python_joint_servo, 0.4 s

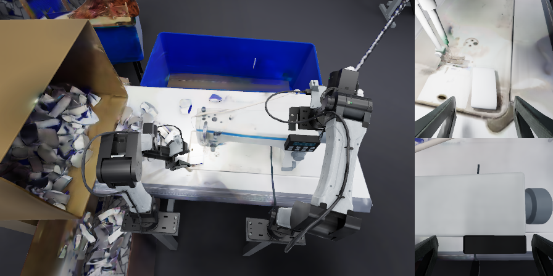R joints -12 76 98 -84 -6 -12, 274 -273 312, 48 0 -88, 1 -100 1, 98. L joints 6 95 38 -27 56 83, 257 119 41, 14 -81 -56, -98 -18 1, 62. Camera -170 8 905, 52 4 -85, 7 -100 0
right.servo_j([-0.213, 1.328, 1.717, -1.463, -0.101, -0.206])
right.gripper.move(0.098)
left.servo_j([0.110, 1.666, 0.662, -0.470, 0.972, 1.440])
left.gripper.move(0.062)

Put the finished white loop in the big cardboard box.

left.servo_j([0.068, 1.687, 0.634, -0.365, 0.967, 1.378])
